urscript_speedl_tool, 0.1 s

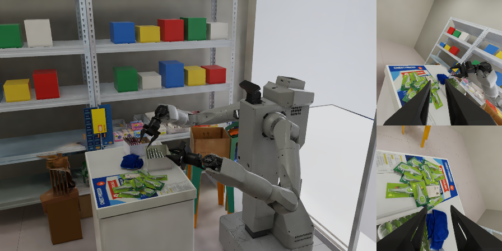R -242 720 1690, -40 67 -63, -85 -53 -2, 49. L -89 667 1440, -90 -4 43, 39 -53 75, 29. Base. Camera 904, 0 34 94, 100 0 0

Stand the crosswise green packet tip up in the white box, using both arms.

speedl(in_tool([-0.012, -0.055, 0.087, 0.49, -0.61, -0.27]), a=5) # right
rq_move(114) # right
speedl(in_tool([0.095, -0.033, -0.073, 0.16, 0.08, 0.16]), a=5) # left
rq_move(173) # left
set_base([0.000, 0.000, 0.00])
